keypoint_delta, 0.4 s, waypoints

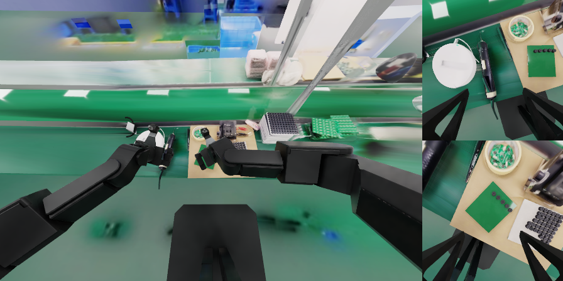R 3 539 231, -15 95 26, 87 1 49, 99. L -212 506 237, 13 87 47, 96 0 -27, 99. Base. Camera 632, 0 87 50, 100 0 0

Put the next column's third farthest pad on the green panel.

R504499500496500500504499503 L500500500504500499496500501 B500500500
